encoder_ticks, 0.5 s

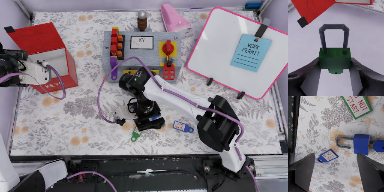R joints 52 124 103 -83 -20 -61, 186 -16 83, -40 2 -91, 86 36 -37, 71. L joints 15 80 99 -75 0 107, 313 425 332, 55 14 -83, -84 8 -54, 42. Camera 22 27 893, 31 -1 -95, -3 -100 0
2644,3462,3222,1102,1825,1354,71,2213,2957,3178,1196,2049,3266,42

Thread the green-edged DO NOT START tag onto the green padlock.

2600,3433,3218,1102,1685,1018,71,2213,2957,3178,1196,2049,3266,30
